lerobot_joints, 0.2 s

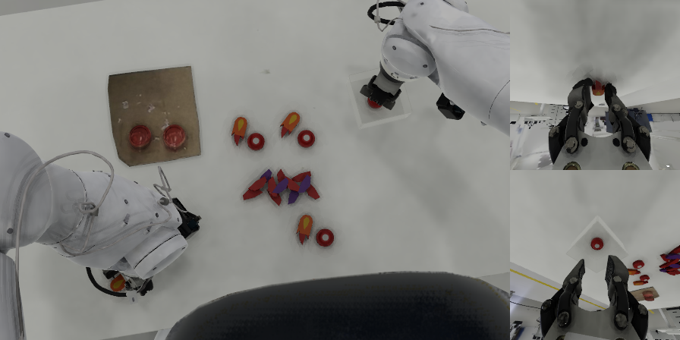R joints -17 -57 -3 -63 159 16 -65, 477 -233 71, 0 0 -100, -79 61 0, 38. L joints -6 -87 70 -96 -27 15 -33, 221 228 16, -18 29 -94, -85 -53 0, 21. Camera 187 18 1088, 17 -2 -98, -12 -99 0
{"right_j1.pos": -16.6, "right_j2.pos": -57.1, "right_j3.pos": -2.7, "right_j4.pos": -63.1, "right_j5.pos": 159.2, "right_j6.pos": 15.7, "right_j7.pos": -65.1, "right_grip.pos": 32, "left_j1.pos": -6.5, "left_j2.pos": -86.6, "left_j3.pos": 69.9, "left_j4.pos": -96.2, "left_j5.pos": -27.0, "left_j6.pos": 14.9, "left_j7.pos": -33.2, "left_grip.pos": 17}

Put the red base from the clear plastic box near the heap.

{"right_j1.pos": -18.5, "right_j2.pos": -59.1, "right_j3.pos": -3.4, "right_j4.pos": -59.3, "right_j5.pos": 157.9, "right_j6.pos": 16.4, "right_j7.pos": -62.4, "right_grip.pos": 32, "left_j1.pos": -10.7, "left_j2.pos": -84.3, "left_j3.pos": 68.1, "left_j4.pos": -97.2, "left_j5.pos": -30.3, "left_j6.pos": 13.8, "left_j7.pos": -34.8, "left_grip.pos": 0}
